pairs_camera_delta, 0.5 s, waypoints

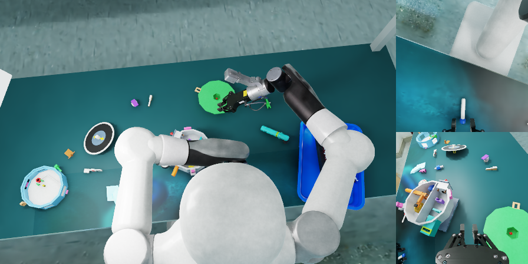R 93 -101 1193, -77 31 56, 5 -85 53, 16. L 138 212 1242, 6 50 87, -90 40 -17, 28. Camera 1260, -1 -36 -93

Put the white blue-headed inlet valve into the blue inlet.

R: position x=+0 y=+0 z=+0 rotation rx=+0.1 ry=+0.0 rz=+0.0 grip=-1 | L: position x=+1 y=+4 z=+5 rotation rx=+0.2 ry=+0.1 rz=+0.3 grip=-28
